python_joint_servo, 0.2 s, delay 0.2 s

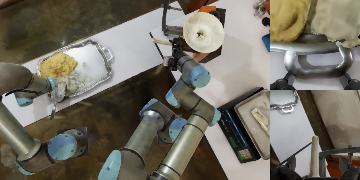R joints 45 -132 146 -133 -56 62, 404 -281 442, 68 13 -72, 73 -18 65, 87. L joints 107 -44 128 -176 -90 -88, 386 539 8, 0 1 -100, -96 -26 0, 87. Camera 62 -4 1407, 16 -8 -98, -13 -99 6
right.servo_j([0.782, -2.303, 2.552, -2.314, -0.973, 1.085])
right.gripper.move(0.087)
left.servo_j([1.860, -0.760, 2.236, -3.065, -1.569, -1.530])
left.gripper.move(0.087)

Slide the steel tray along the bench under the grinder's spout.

right.gripper.move(0.088)
left.servo_j([1.862, -0.765, 2.237, -3.058, -1.572, -1.527])
